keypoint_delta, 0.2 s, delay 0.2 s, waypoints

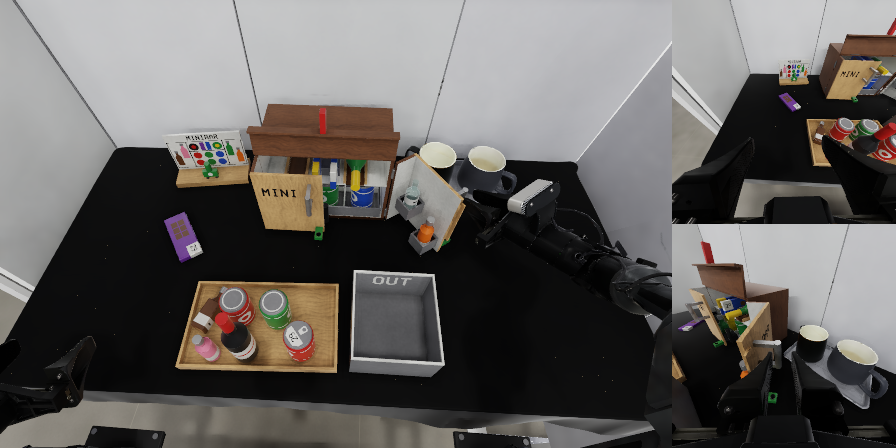R 250 483 389, -58 23 78, 80 -1 60, 23. L -356 433 113, 0 54 84, 100 -2 1, 87. Camera 638, 0 82 57, 100 0 0

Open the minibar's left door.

R515480488524507520537498515 L518474558524486485558489520
